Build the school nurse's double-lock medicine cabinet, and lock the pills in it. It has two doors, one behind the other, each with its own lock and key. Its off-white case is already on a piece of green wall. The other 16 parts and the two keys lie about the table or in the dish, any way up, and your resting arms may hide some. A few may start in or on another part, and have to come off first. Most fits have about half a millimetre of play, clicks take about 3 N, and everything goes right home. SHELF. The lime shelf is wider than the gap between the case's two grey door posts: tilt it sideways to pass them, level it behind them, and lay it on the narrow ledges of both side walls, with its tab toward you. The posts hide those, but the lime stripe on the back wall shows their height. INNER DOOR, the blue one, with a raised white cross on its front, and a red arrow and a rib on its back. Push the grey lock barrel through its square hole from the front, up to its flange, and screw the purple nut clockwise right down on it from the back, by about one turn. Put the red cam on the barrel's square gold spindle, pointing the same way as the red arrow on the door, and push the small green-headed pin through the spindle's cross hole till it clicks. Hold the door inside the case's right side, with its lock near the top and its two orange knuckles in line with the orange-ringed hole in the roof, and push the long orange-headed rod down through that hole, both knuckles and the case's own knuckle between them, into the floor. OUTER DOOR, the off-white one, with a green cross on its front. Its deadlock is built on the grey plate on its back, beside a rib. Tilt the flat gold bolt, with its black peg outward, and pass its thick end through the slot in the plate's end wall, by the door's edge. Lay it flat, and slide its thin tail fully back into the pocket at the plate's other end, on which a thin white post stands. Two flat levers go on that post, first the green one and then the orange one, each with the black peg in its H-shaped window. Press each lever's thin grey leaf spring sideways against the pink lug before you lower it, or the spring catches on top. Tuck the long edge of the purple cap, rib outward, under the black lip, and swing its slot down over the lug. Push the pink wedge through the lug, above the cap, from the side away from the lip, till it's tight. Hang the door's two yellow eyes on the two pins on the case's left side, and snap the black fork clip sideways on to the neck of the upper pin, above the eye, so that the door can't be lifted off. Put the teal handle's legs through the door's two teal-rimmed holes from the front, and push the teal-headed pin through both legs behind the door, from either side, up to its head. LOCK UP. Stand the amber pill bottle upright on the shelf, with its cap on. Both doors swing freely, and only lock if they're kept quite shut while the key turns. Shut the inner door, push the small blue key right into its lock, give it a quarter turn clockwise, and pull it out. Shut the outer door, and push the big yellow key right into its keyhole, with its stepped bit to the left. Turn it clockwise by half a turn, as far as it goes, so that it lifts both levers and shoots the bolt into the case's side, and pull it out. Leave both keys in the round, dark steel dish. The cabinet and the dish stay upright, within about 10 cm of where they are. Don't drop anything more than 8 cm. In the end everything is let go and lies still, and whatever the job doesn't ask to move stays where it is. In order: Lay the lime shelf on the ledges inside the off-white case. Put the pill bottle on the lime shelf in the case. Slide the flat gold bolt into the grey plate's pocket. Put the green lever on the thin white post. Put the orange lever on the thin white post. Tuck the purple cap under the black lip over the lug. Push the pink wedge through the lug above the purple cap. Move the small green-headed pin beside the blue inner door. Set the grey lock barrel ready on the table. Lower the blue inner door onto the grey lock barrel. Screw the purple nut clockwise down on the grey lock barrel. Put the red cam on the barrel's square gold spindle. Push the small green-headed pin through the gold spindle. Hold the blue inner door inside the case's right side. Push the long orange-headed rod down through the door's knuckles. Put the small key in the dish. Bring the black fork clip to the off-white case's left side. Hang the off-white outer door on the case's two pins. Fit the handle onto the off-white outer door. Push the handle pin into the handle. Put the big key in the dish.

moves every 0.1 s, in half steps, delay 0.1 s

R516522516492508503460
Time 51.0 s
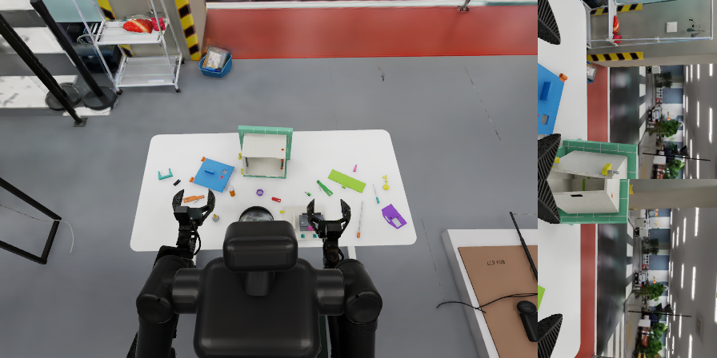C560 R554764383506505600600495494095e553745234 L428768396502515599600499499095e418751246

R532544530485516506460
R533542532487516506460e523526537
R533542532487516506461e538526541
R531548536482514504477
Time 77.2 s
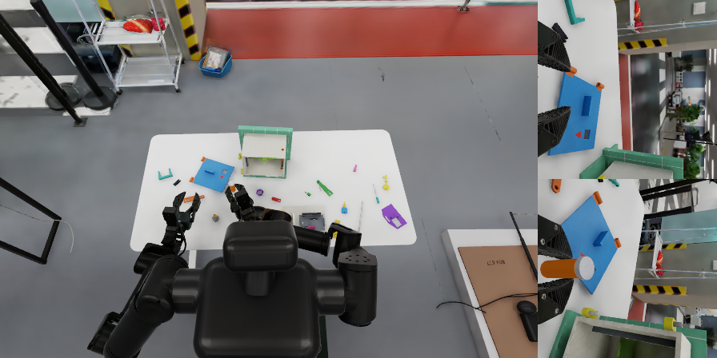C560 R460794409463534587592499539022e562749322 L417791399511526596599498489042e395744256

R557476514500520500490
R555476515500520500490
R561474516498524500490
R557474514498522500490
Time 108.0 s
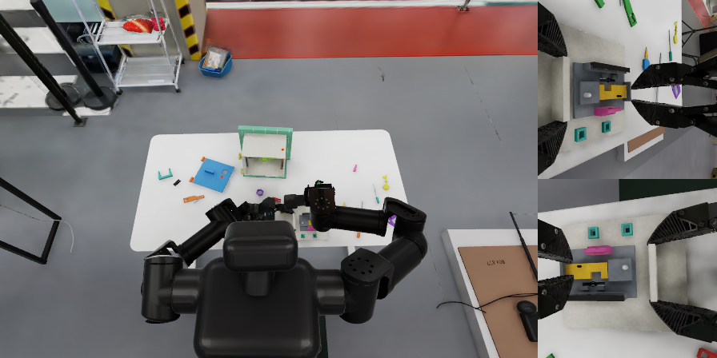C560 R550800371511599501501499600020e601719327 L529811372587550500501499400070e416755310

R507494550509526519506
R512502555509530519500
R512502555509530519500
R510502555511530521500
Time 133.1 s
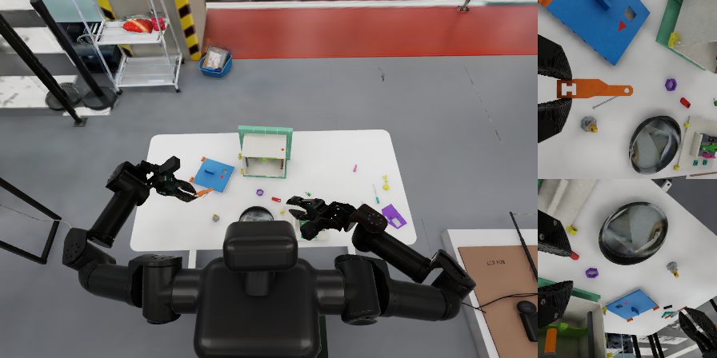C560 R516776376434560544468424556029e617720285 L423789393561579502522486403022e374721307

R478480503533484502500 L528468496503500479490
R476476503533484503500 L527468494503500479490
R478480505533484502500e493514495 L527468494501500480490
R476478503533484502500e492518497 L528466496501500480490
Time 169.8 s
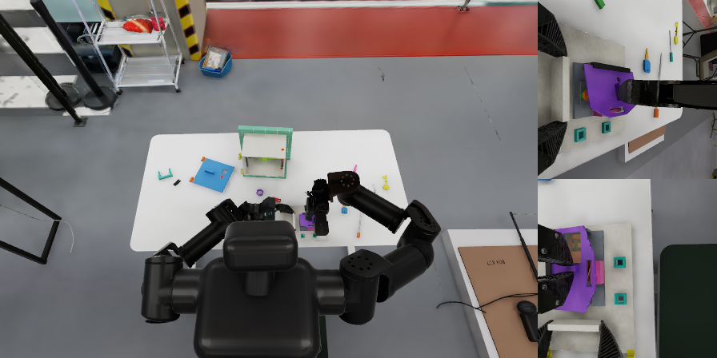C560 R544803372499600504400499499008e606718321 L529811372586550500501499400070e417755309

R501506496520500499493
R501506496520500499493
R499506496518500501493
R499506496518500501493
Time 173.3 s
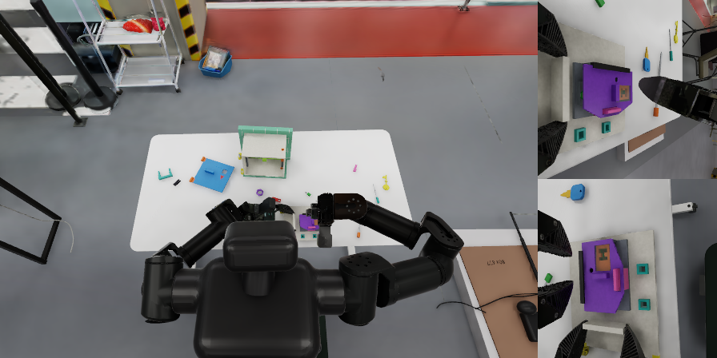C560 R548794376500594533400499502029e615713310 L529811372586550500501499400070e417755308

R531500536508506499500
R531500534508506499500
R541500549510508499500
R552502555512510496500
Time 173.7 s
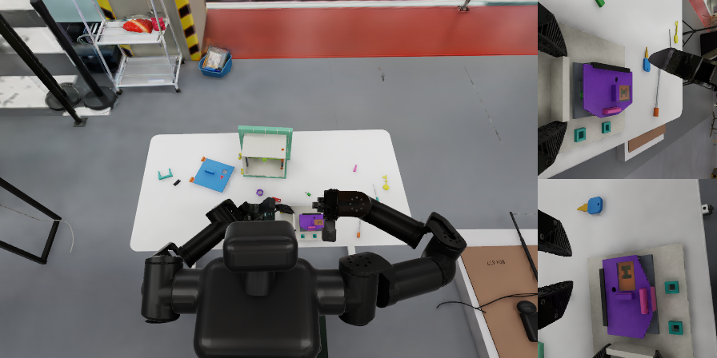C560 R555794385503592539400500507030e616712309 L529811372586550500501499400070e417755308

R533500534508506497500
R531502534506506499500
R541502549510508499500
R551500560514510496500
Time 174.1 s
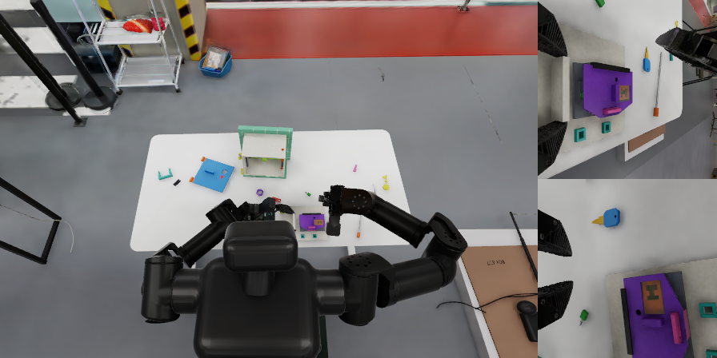C560 R563795393506589545401501512030e616711309 L529811372586550500501499400070e417755308

R527500535508506499500
R529500532506506499500
R539500547510508499500
R551500560514510498500e492516503
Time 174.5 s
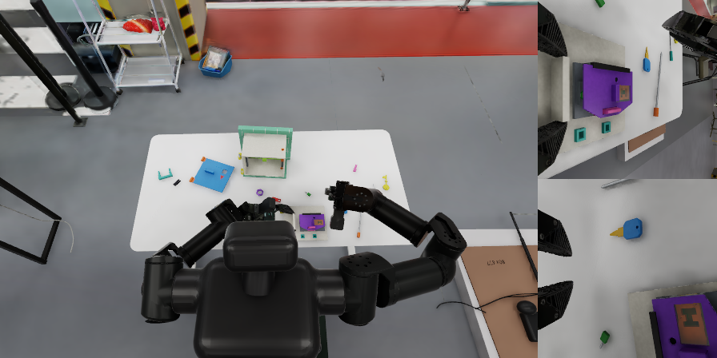C560 R570796402510586550401501517030e615712309 L529811372586550500501499400070e417755308

R527500535508506499500e494514501
R528504530506506499500
R539504545510508499500
R552502555512512496500
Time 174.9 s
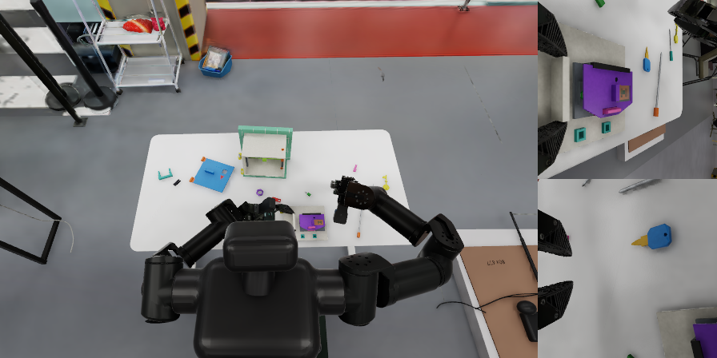C560 R578796411513582556402501522030e614714310 L529811372586550500501499400070e417755308

R529500534506506499500
R527498535506506499500
R539500549510508499500
R544500552512508498500
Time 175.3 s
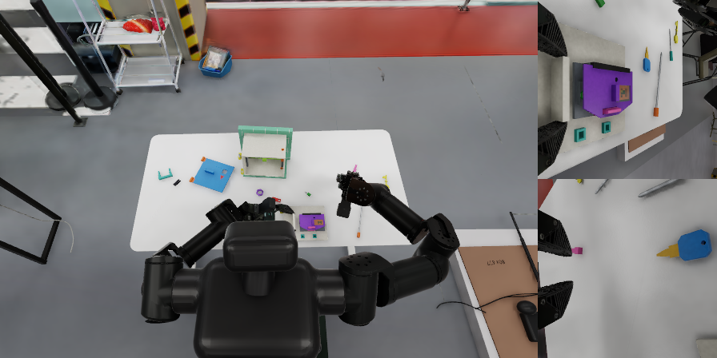C560 R585796419518578560404501527030e613715312 L529811372586550500501499400070e417755308

R531500532508506499500
R524500527506506499500
R522500529506504499500
R522500527506504499500
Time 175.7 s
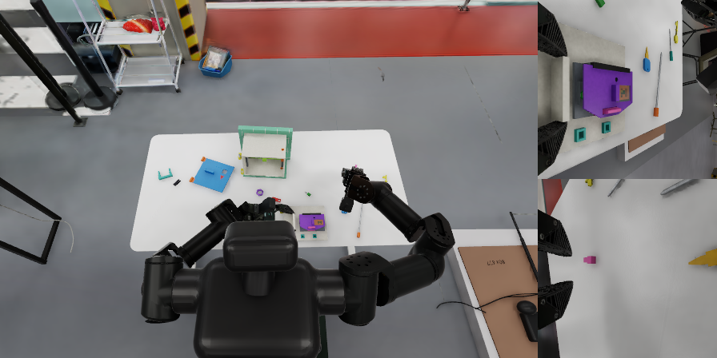C560 R591797427521575563405500531030e611717314 L529811372586550500501499400070e417755308

R519500522506504499500
R515500518
R512500514502502500500
R510500513502504498500
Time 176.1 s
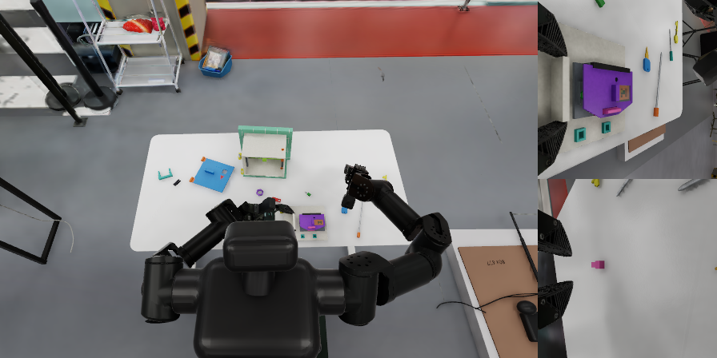C560 R595797431523572565406499533030e610718315 L529811372586550500501499400070e417755308

R508500511
R508500511502502500500
R512500512
R505500507
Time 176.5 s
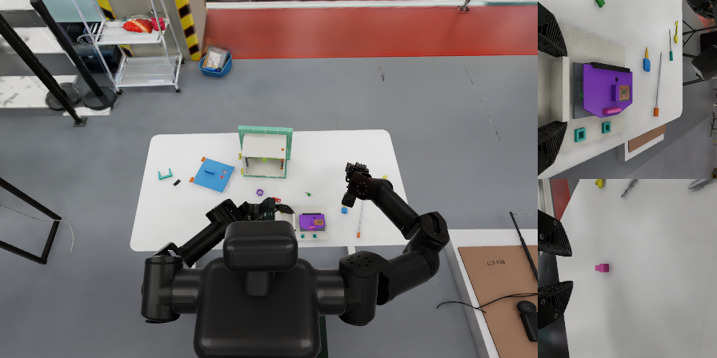C560 R597797433524572565406500535030e609719316 L529811372586550500501499400070e417755308

hold
hold
hold
R501524506502500500500
R502544512
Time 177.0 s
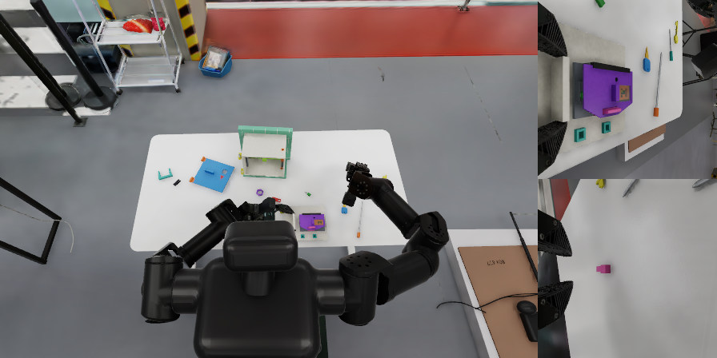C560 R598797434524571566406499535030e608719317 L529811372586550500501499400070e417755308

R503546504
R506534503
R507530505
R503530504
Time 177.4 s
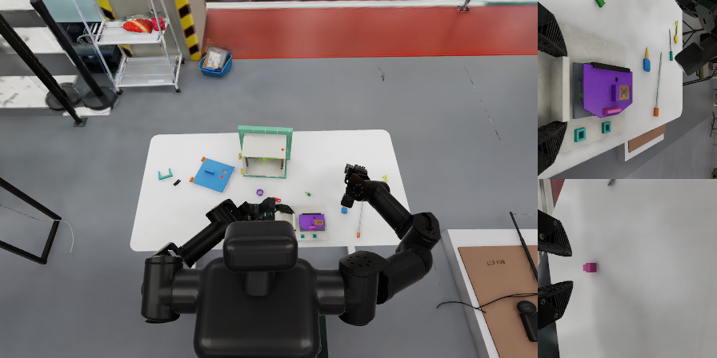C560 R598805436524571566406499535030e605722319 L529811372586550500501499400070e417755308

R503522504
R502514502
R504512501
R502514502
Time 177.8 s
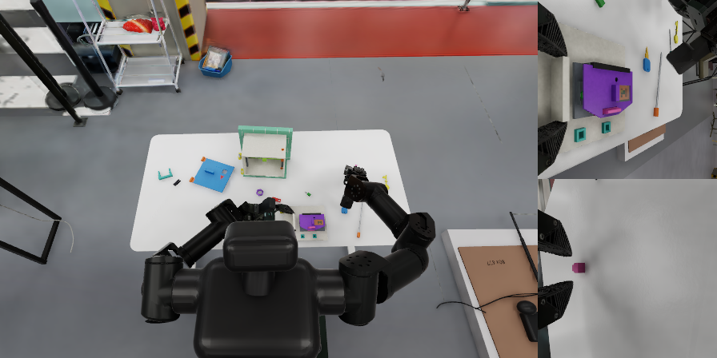C560 R598809437524571566406499535030e603724320 L529811372586550500501499400070e417755308

R502516502
R502516502
R502514500
R502508500
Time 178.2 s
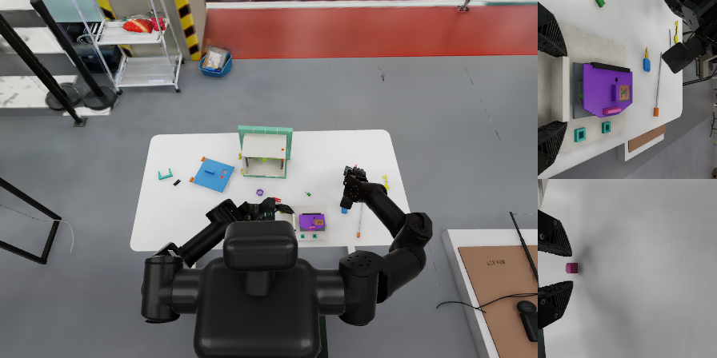C560 R599811437524571566406499535030e602725321 L529811372586550500501499400070e417755308

hold
hold
hold
hold
R500500500500500500470
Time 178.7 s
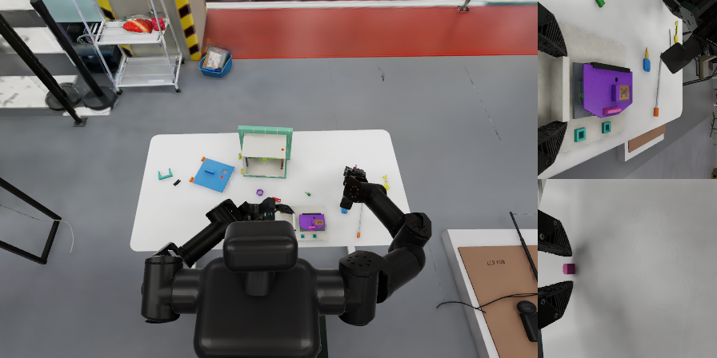C560 R599812437525571566406500535030e601726321 L529811372586550500501499400070e417755308

R500500500500500500470
R500500500500500500480
R500500500500500500489
R500500500500500500489
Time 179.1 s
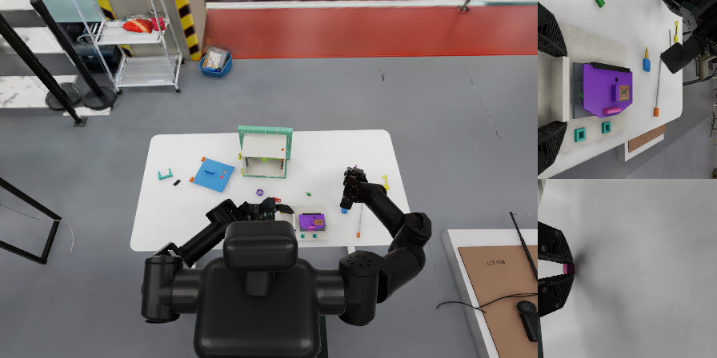C560 R599812437525571566406500535012e602725320 L529811372586550500501499400070e417755308

R500500500500500500489
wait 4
R500472500
R500442500
R488432486502496500490
R471444468502492500490
R458472447498488502490
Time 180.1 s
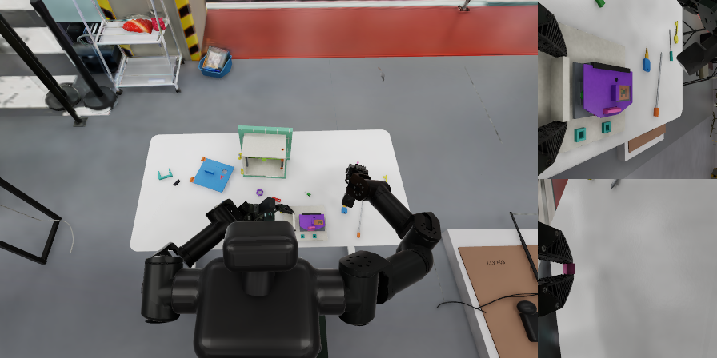C560 R598802435524571567406500534012e606721318 L529811372586550500501499400070e417755308

R454486442498488502490
R457492439500488500490
R468496458500492500490
R470496456498492500490
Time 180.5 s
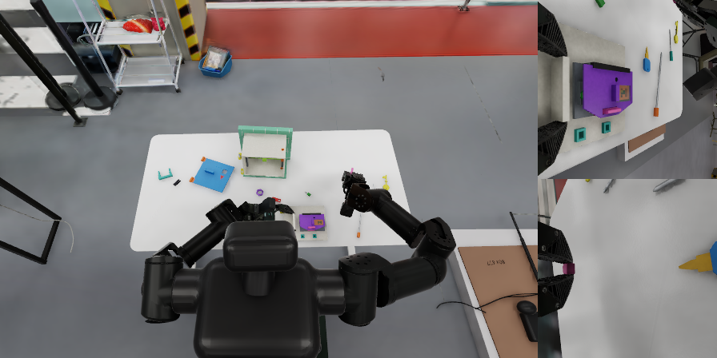C560 R590799424519571568404499527012e613717310 L529811372586550500501499400070e417755308

R462490447498488500490
R459492437498488500490
R470496458500492500490
R470496458500490500490
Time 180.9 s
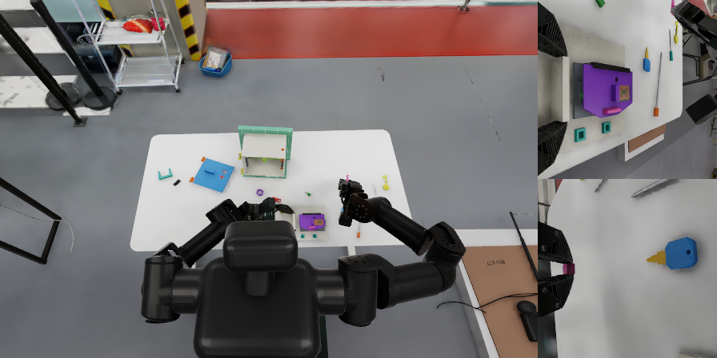C560 R583798414514571569402499520012e616714304 L529811372586550500501499400070e417755308

R464492446498488500490
R457492435498488500490
R470494458500492500490
R470496456498492500490
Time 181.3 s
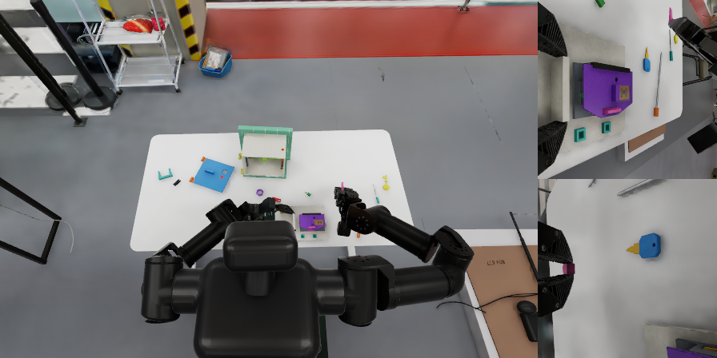C560 R577796404509572569401500513012e619711300 L529811372586550500501499400070e417755308

R464492446498490500490
R457494437498488500490
R472496456500492500490
R470494456498492500490
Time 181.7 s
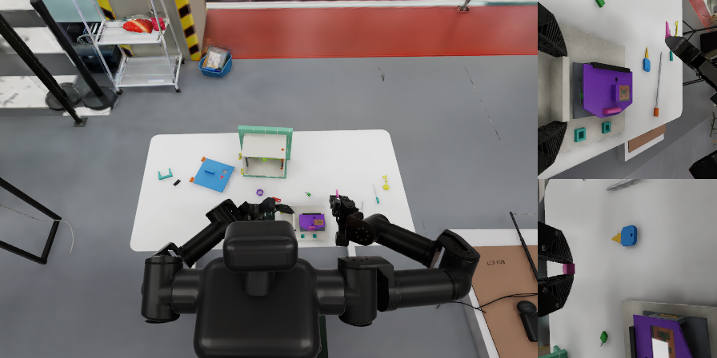C560 R570795394504572569400500507012e621707296 L529811372586550500501499400070e417755308

R464492446498488500490
R457492437498486500490
R472496456498492500490
R470494456500492500490
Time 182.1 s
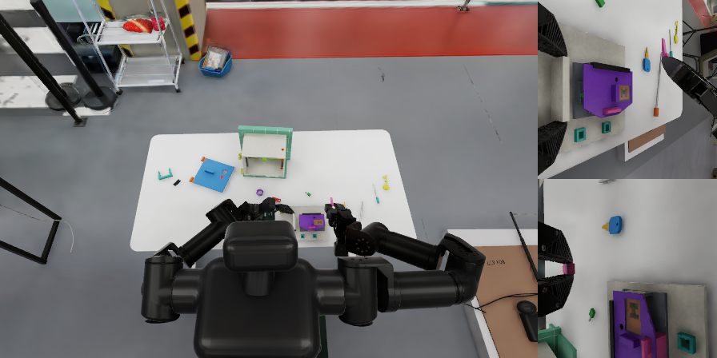C560 R563794384499573569400500499012e622704293 L529811372586550500501499400070e417755308

R464492446500490500490
R456494433496488501490
R472494456498492500490
R472494456500492500490
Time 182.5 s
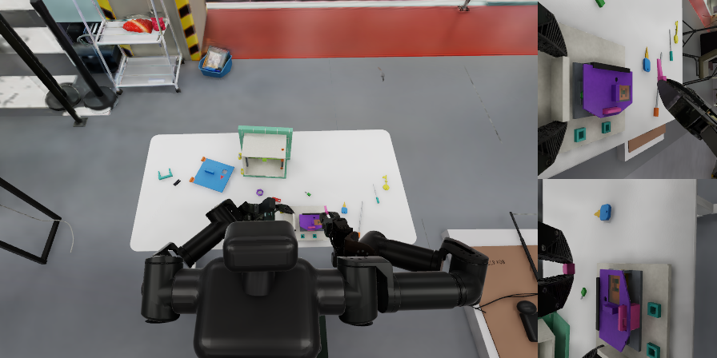C560 R556793375495573568400500492012e623702291 L529811372586550500501499400070e417755308

R466492446500490500490
R457494435496488501490
R472496456498492500490
R472500456498492500490
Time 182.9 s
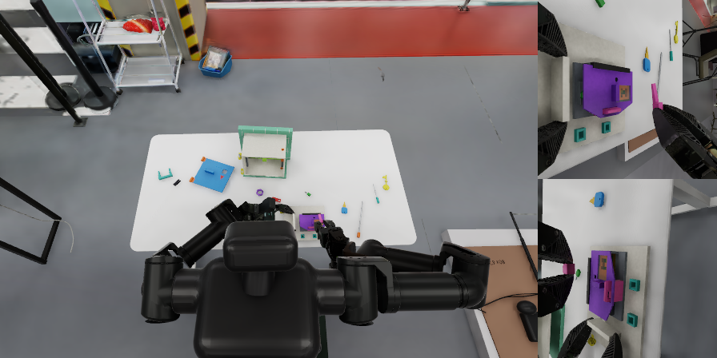C560 R550791365490573567401500486012e624701289 L529811372586550500501499400070e417755308

R467504448498490500490
R464504444498490500490
R479504465
R490518483
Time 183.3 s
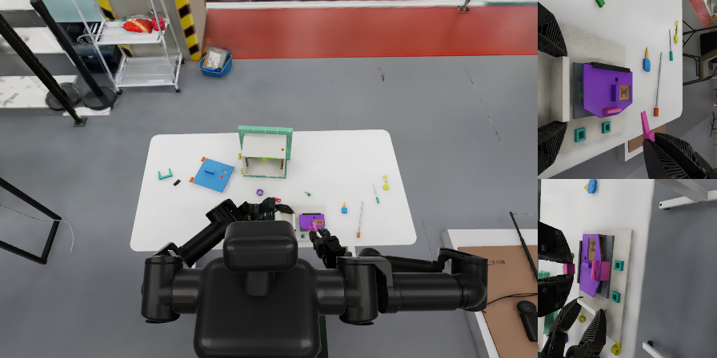C560 R544792356486573566402500480012e623702288 L529811372586550500501499400070e417755308

R495530495
R499534494
R499526496
R499520496
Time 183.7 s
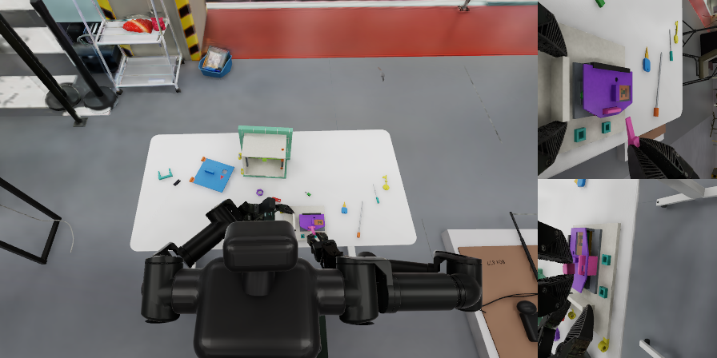C560 R543797354486574566402500479012e623706288 L529811372586550500501499400070e417755308

R500518498500498500490
R500516498e498512488
R502516498e496512488
R502516498
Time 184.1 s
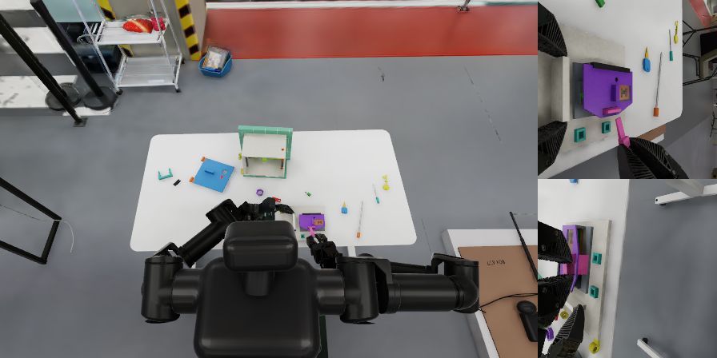C560 R543800354485574566402499478012e622708287 L529811372586550500501499400070e417755308

R500512498
R500506498
hold
hold
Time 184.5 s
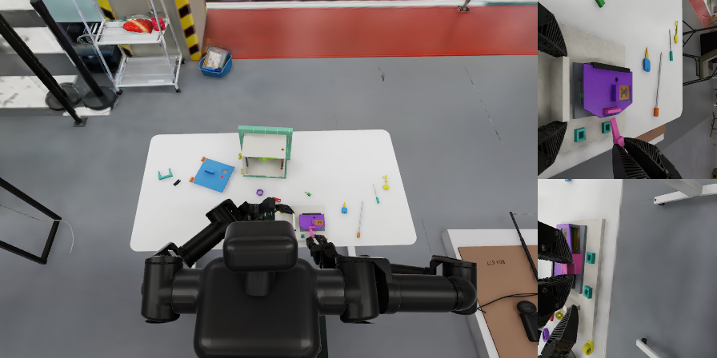C560 R543802354485574566402500479012e621710287 L529811372586550500501499400070e417755308

hold
R500506502498502500490
R501512504496504499490
R501510506
R499504506
hold
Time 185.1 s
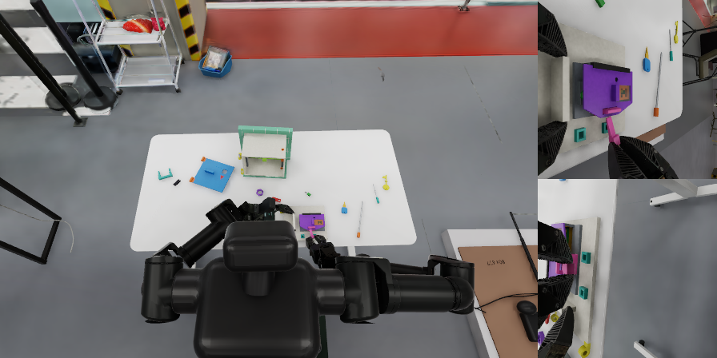C560 R542804354486575565402499480012e621711287 L529811372586550500501499400070e417755308

hold
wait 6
R503500506
R503500510502500502490
R503500510
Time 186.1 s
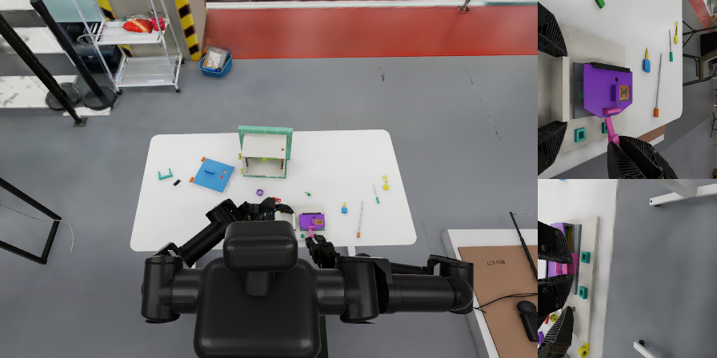C560 R542804355486575565402499480012e621712287 L528811372586550500501499400070e417755308

R505502507 L503500495
R507502505 L503500494
R509502505 L503500494
R511500507 L503500494
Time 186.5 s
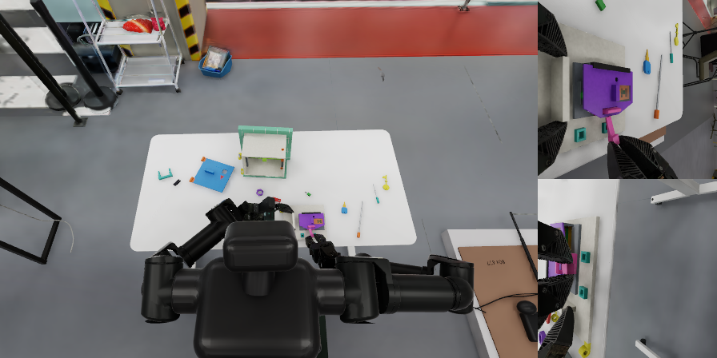C560 R542804355485574565402498480012e621712287 L528811373586551501501499400070e417755309

R513500506 L503500494
R511500509504506497490 L503500494
R503500506504510499490
R501502506504512499490
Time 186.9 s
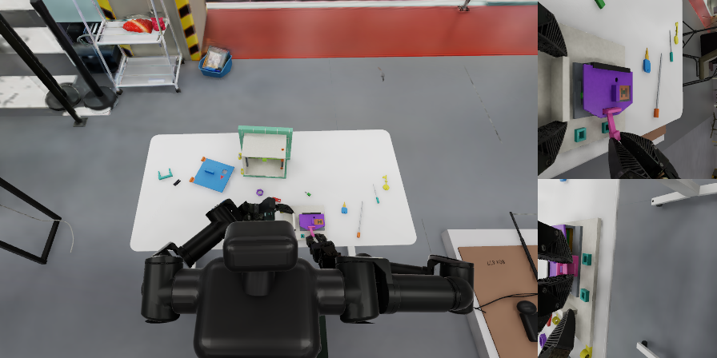C560 R543804356487574566402499482013e620712287 L529811372586550500501499400070e417755309

R501500506502512500490
R501502504502514500490
R497502505502516500490
R497502505502514500490 L499500504
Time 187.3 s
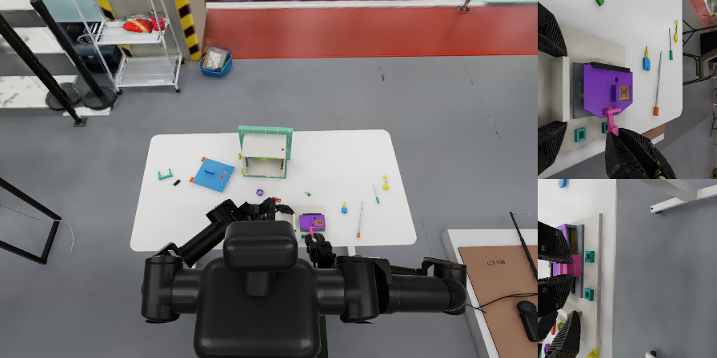C560 R542804357493573568400499491012e618717287 L529811371586550500500499400070e417756308

R494502503502514500490 L499500504
R496502501502508500490 L499500504
L499500504
L499500504
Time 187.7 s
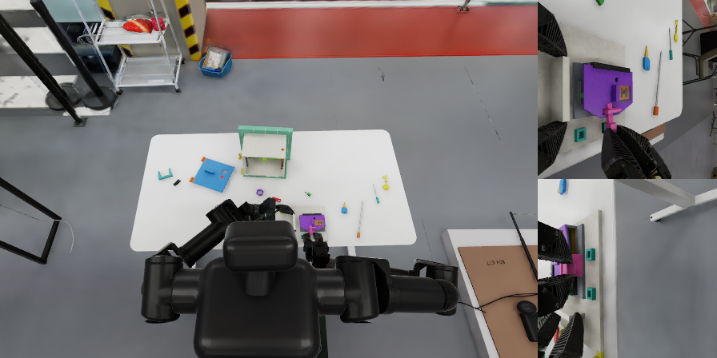C560 R542804358499572570400500499012e616722287 L529811371586550500500499400070e417756308

L499500504
L499500504
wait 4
R499500508
R500500514502500500490
R500500516
R502500512
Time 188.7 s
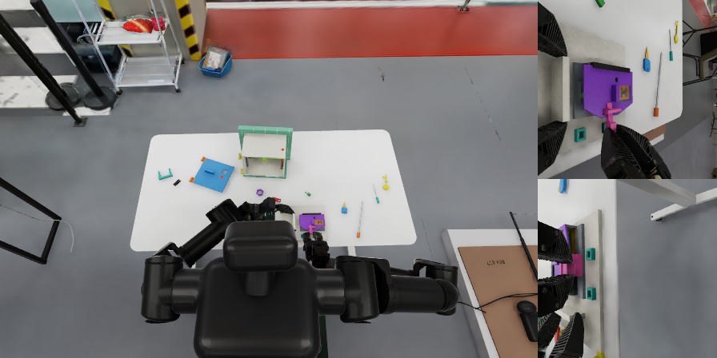C560 R541805359499571570400499499012e616723287 L529811372586550500501499400070e417755309

R501500510
R501500508
R501500510
R501500510
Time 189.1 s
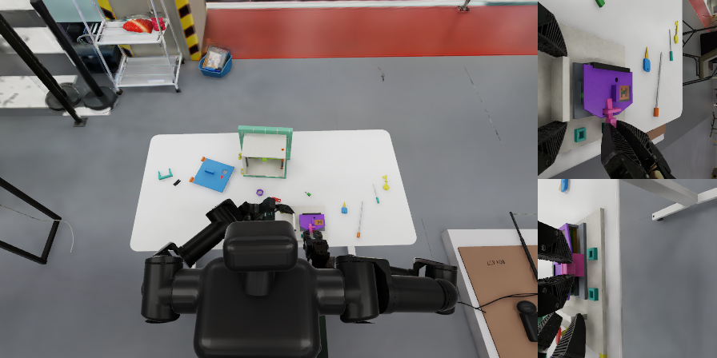C560 R541805360499571570400499499012e616723288 L529811372586550500501499400070e417755309

R501500510
R501500510
R502500512
R502500512 L501500496
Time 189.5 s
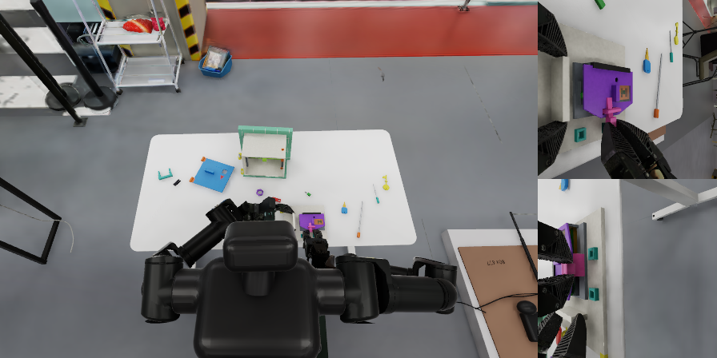C560 R541805361498571570400499499012e615723288 L529811372586550500501499400070e417755309

R502502512 L501500496
R501502510 L501500494
R503500510 L503500494
R503500508 L503500492
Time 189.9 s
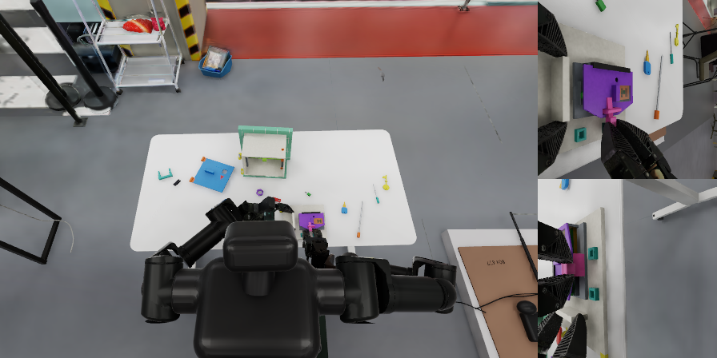C560 R541805362498571570400499498012e615724289 L528811373586551501502499400070e417755309

R503502508 L503500492
R503502508 L503500492
R503500508 L503500492
R503500508 L503500492
R503502508 L503500492
R503502508 L503500492
R503500508 L503500492
R503500508 L503500492
R503502508 L503500492
R503502508 L503500492
R503500504 L503500495
R500500502 L502500500500500502490
R500500502500500500514 L502500500500500502514
R500500502500500500512 L502500500500500500514
R500500502500500500510 L502500500500500500512
L498500502500500500506
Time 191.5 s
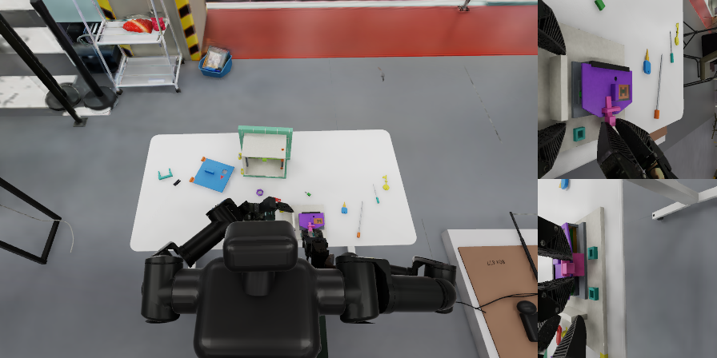C560 R541805362498571570400499498021e615724289 L529811373586551501501499400079e417755309

L498502502
hold
hold
hold
